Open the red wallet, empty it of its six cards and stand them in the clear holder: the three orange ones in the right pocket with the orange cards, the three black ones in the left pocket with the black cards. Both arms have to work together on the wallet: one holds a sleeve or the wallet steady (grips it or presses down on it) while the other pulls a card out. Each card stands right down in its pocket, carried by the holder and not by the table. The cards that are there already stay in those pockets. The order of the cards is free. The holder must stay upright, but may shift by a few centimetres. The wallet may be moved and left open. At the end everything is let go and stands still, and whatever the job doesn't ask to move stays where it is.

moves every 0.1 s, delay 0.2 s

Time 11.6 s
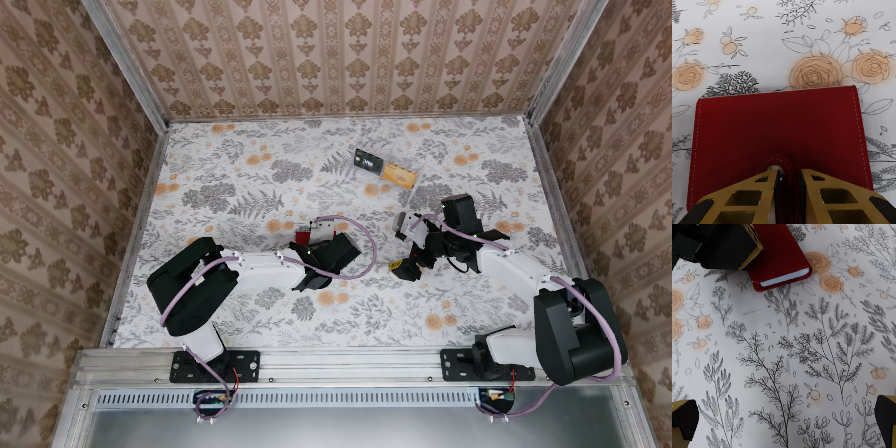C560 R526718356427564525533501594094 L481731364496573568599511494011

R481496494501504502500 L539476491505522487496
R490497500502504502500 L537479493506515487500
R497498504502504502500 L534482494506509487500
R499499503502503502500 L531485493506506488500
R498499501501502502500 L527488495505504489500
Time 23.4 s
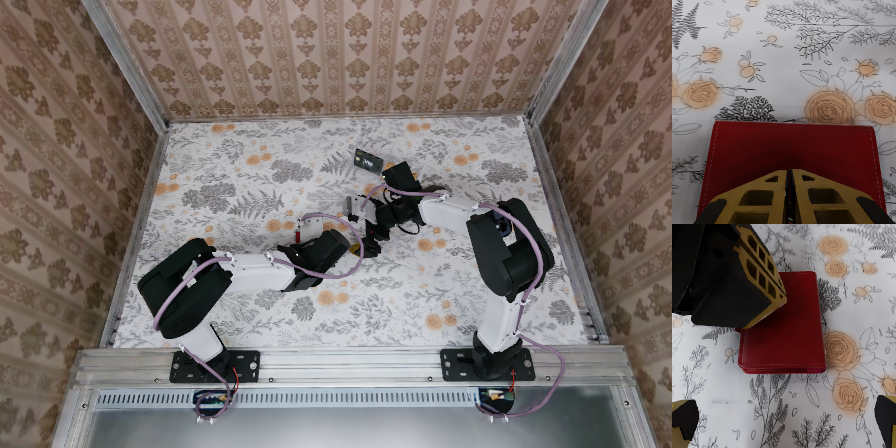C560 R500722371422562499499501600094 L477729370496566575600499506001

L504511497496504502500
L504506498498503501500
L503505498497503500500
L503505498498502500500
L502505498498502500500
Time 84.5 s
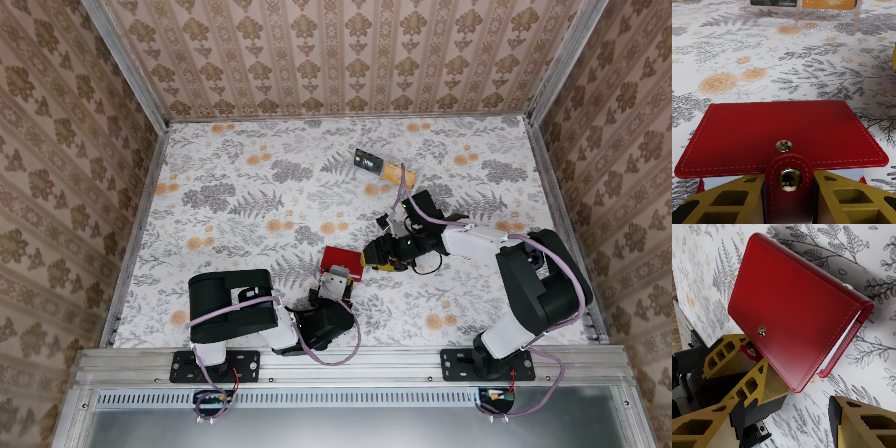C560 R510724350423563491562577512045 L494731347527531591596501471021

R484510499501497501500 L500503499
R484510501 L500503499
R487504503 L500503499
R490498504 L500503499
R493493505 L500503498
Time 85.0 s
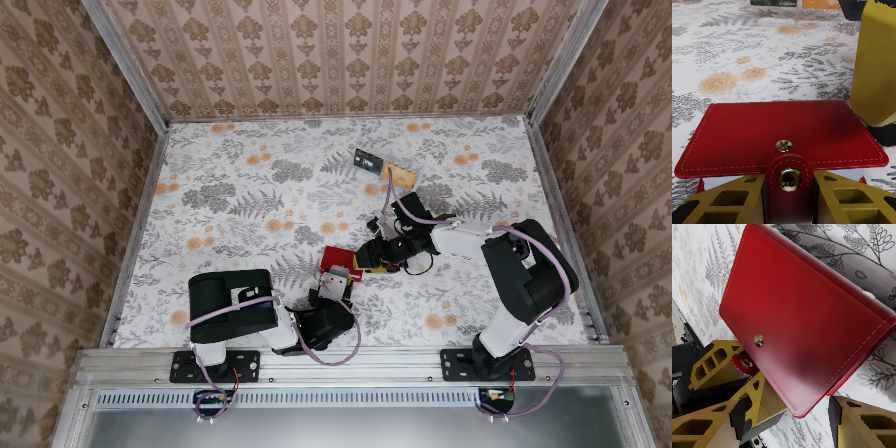C560 R506727349424564487562577516045 L494731347527531591596501471021

R494492504 L500503499
R492489505500502500515 L500502499
R492487503499502499515 L500502498
R492486503498502499508 L500502499
R492485503498502498500 L500502499
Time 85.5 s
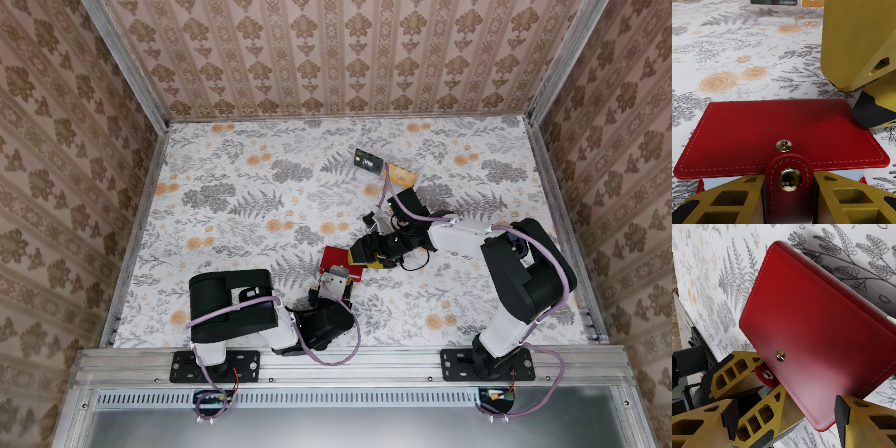C560 R503724351423562488560578517055 L494731347527532591596502471021

R493485505498502498526 L500502499
R494486505498501498526 L500502499
R495487506498502498513 L500502499
R495488506497502497500 L500502499
R498495503497502497500 L500502499
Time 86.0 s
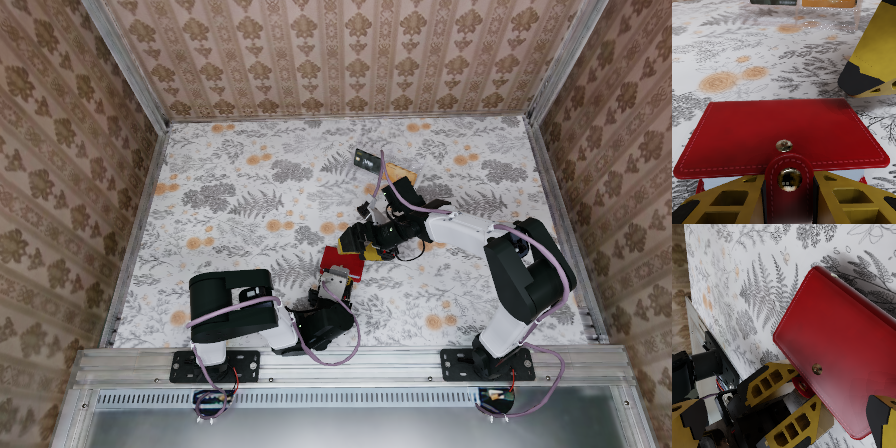C560 R500717354422561489559579518085 L494731347527532591596502471021

R499501500496502497500
R501507497496502496500
R501508497496502497500
R501507498497502497500
R500507499497502497500
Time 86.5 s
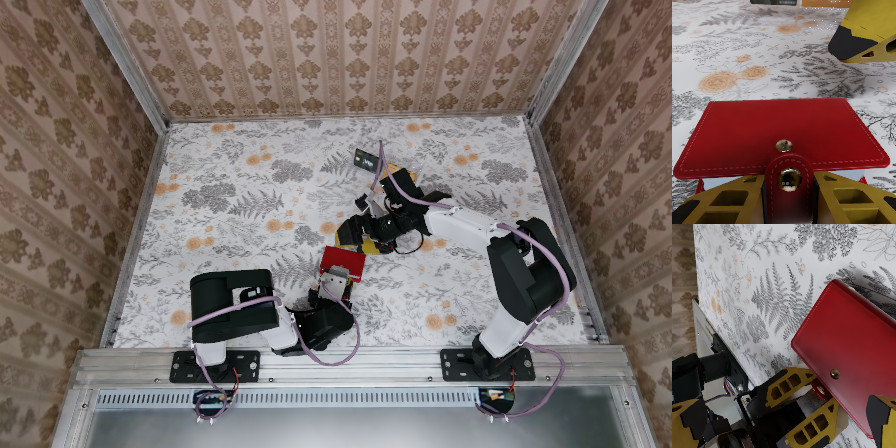C560 R499713356422561489559579518085 L494731347528532591596501471021

R500507499497502497500
R500507499497502497500
R500507499497502497500
R500506499497502497500
R500506499498501498500
R500506500
R499506500
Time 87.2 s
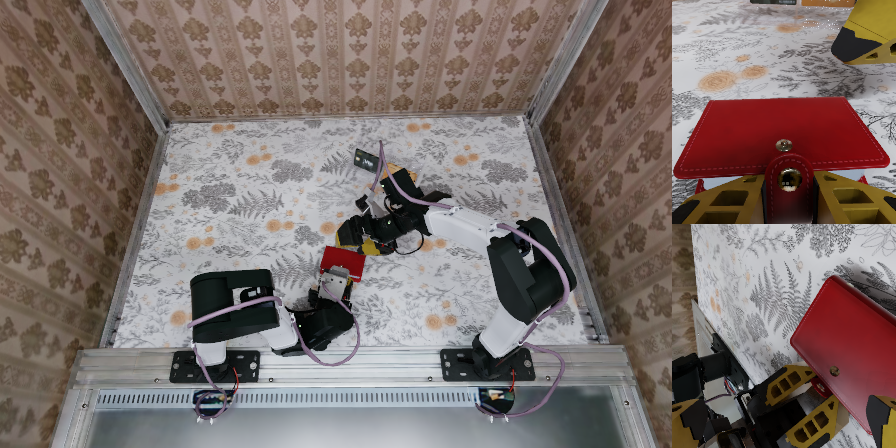C560 R499713356422562488560578517085 L494732347528532591596501470021

R500506500
R500506500
R500506500
R499506500
R508508496498502498465 L500499500502500500490
R518510493499503498465 L500497500503500499490
R526512489498504498482 L500495500505500498490
R531511486499505498500 L500492501506499497490
R523503491502503500500 L500492501505499497490
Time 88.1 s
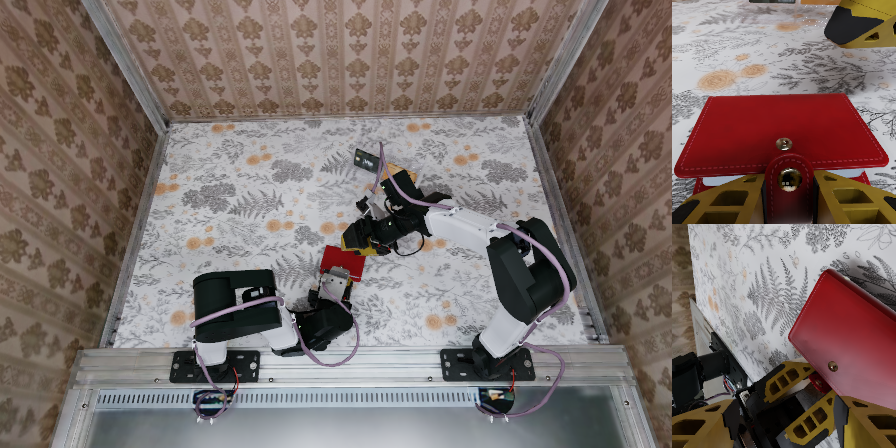C560 R501715354423562487561578515050 L494732347528531591595503470021

R516503491503501501494 L500490501506498497490
R512508490503500501494 L500489501506498496490
R513513488 L500488501507498496490
R511511490 L499487502507498495490
R508506495504499502500 L500487502506498495490
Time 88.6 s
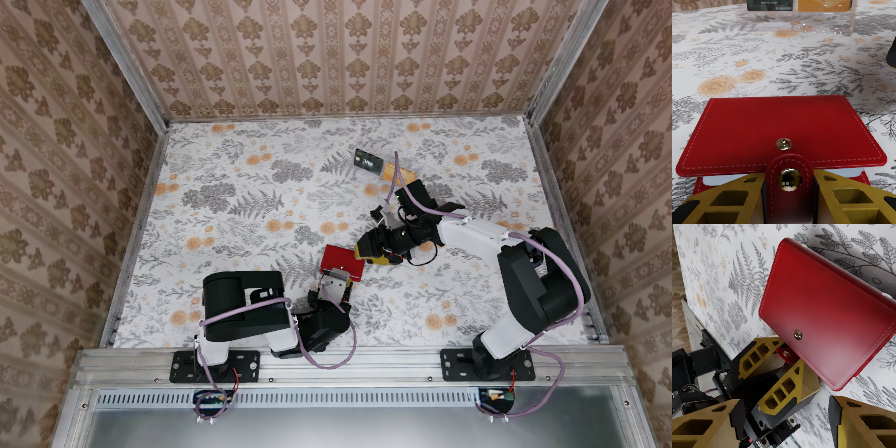C560 R508718350424564489563577510045 L494732347529528592595504468021

R503504498505499502500 L500486501506498495490
R501504500505499503500 L500486501506497494490
R500506499504500502500 L500487501506497494490
R499508499503500502500 L499489501505497495490
R498509499503500502500 L499489501504498495490
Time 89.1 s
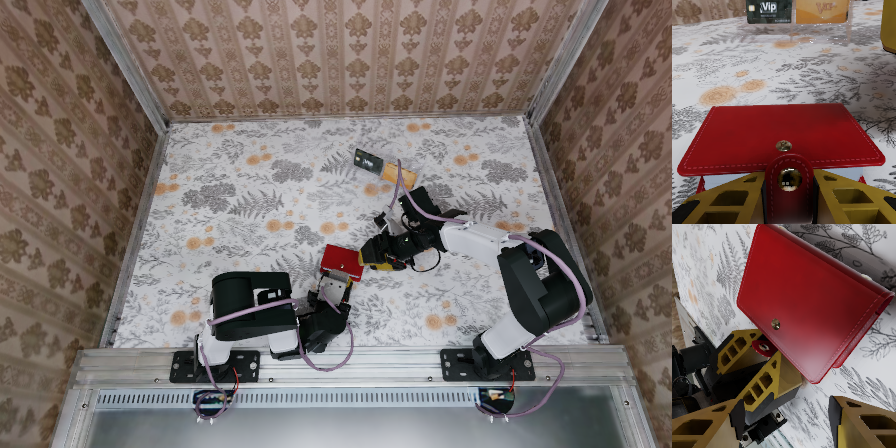C560 R509721349424564489563577511045 L494731347530523593595505468021

R499510499 L499489501503498495490
R500510498 L499490501502497495490
R500509497 L499492501502497496490
R501508497 L499492501502497496490
R501509496 L499492501502497496490
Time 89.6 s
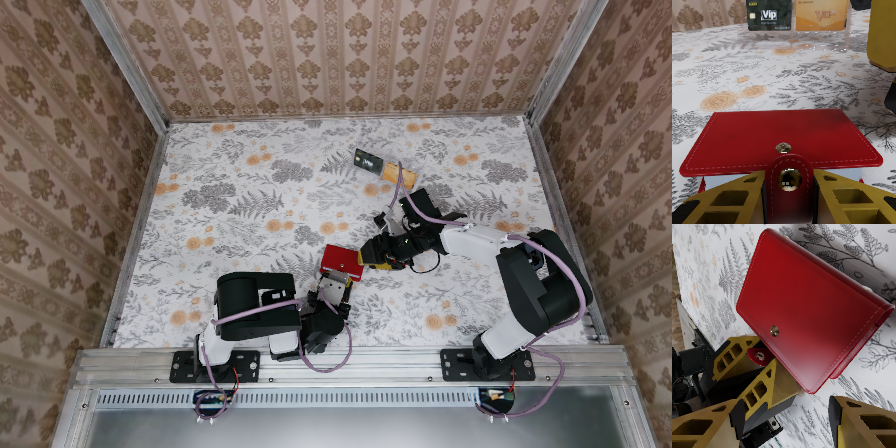C560 R509722350423563491561578514045 L494730347531521593595505468021

R501509496 L499492501502497496490
R501509495 L499492501502497496490
R501509495 L499492501502497496490
R501509495 L499493501502498496490
R501509495 L500495501501498497490
R502509495 L500497501
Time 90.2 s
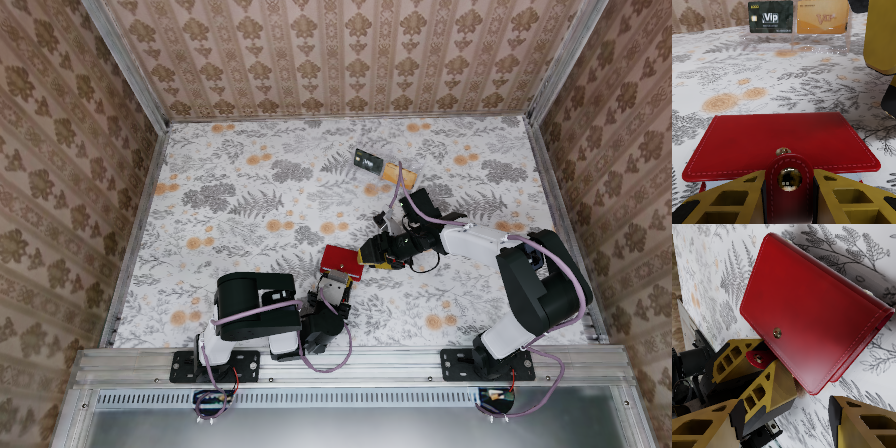C560 R509721350422562492561578514045 L494729347530519593595503469021

R501508496
R500505498
R500504499
R500504499
R500504499
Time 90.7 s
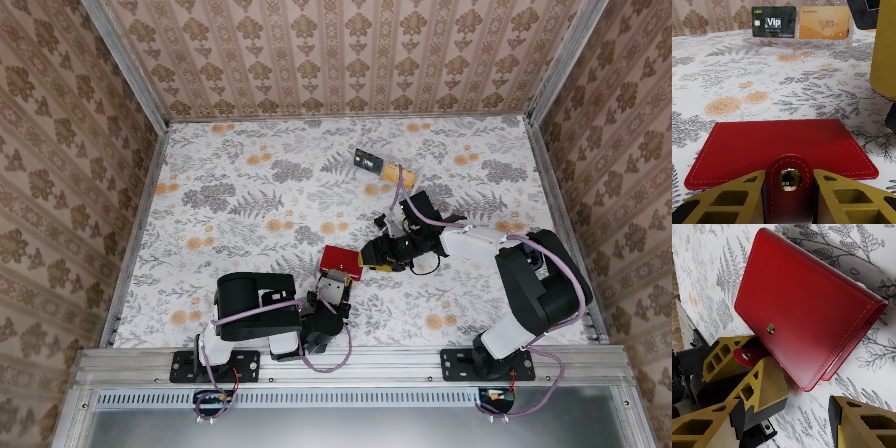C560 R509723349422563492561578513045 L494728347530518594595502470021

R501504498
R501504498
R501504498
R501504498
R501503498
R500503499
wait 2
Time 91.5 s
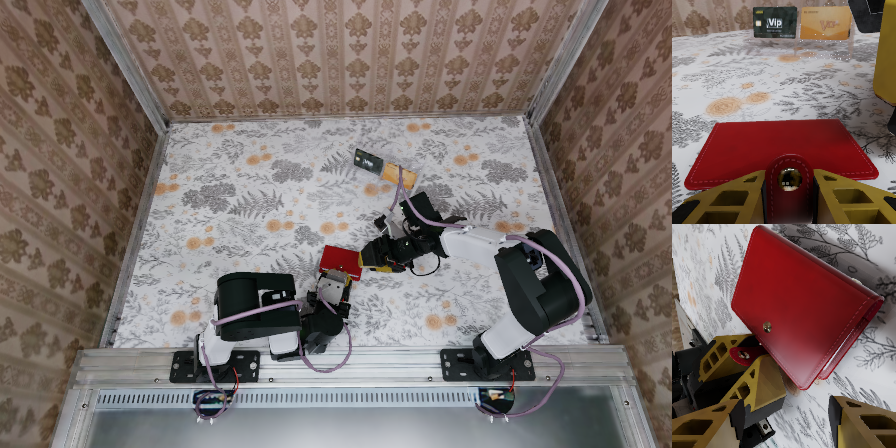C560 R509723349423563491561578513045 L494728348529518594595502470021

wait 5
R496504500500498499500
R492508500500497499500
R490509500500496500500
R492503504502498501500
R492498507503499502500
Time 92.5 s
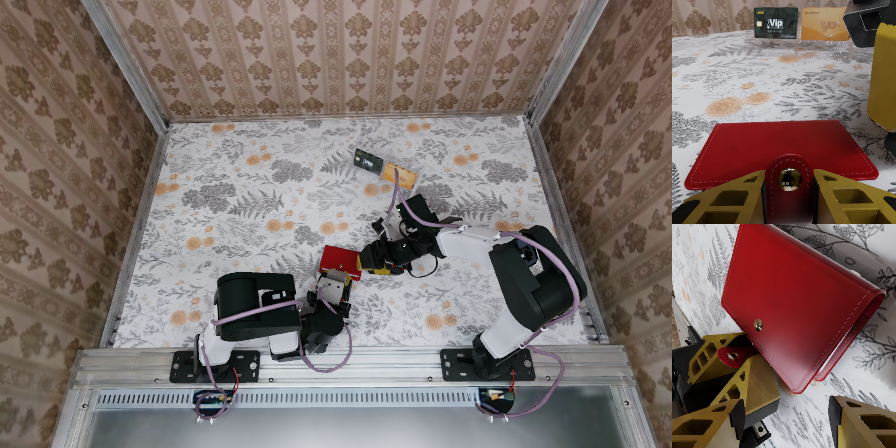C560 R508726347424563488562577512045 L494728348529518594595502470021

R491496508504499502500
R491498507503499501500
R490498507
R490498508
R490496509503501501500
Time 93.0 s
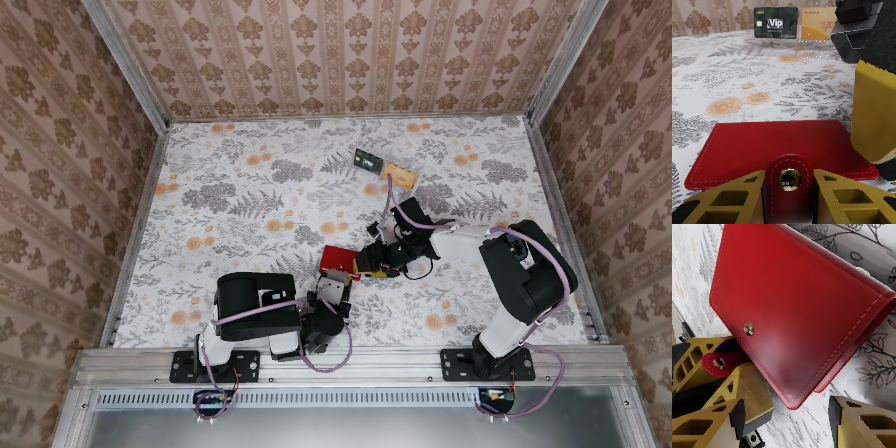C560 R506729347424563486562577513045 L494728348529518594595502470021

R492495510503501501500
R494494510503501501500
R495494510503501501500
R496493510503501501500
R496493510503501501500
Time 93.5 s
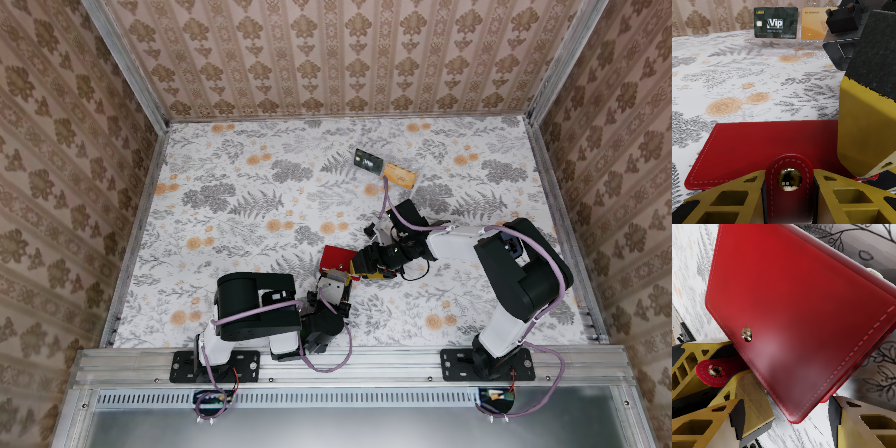C560 R504730346424563486562577513045 L494728348529518594595502470021

R496493510503501501500
R496493509503501501500
R496493509503501501500
R496494509503501501500
R496494509503500501500
R496494509503500501500
R496494508503500501500
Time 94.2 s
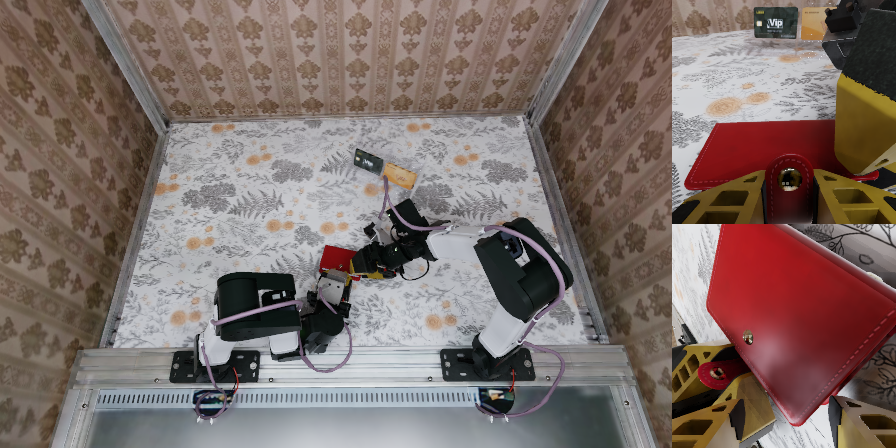C560 R504730347424563486562578513045 L494728348529518594595502470021

R496493509503500501500
R496493509503500501500
R496493509503500501500
R499491508503500501500
R502488508503500501500
R501490507503500501500
R500492506
